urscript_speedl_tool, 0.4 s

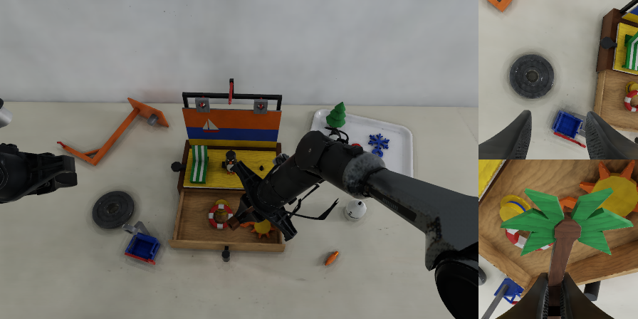R 8 543 252, -52 85 -3, 62 35 -71, 9. L -285 392 239, 17 88 44, 97 -23 9, 42. Camera 628, 0 81 58, 100 0 0

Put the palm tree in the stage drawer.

speedl(in_tool([0.018, 0.019, 0.042, -0.01, -0.01, 0.00]), a=5) # right
rq_move(250) # right
speedl(in_tool([0.000, 0.000, 0.000, 0.00, 0.00, 0.00]), a=5) # left
rq_move(144) # left
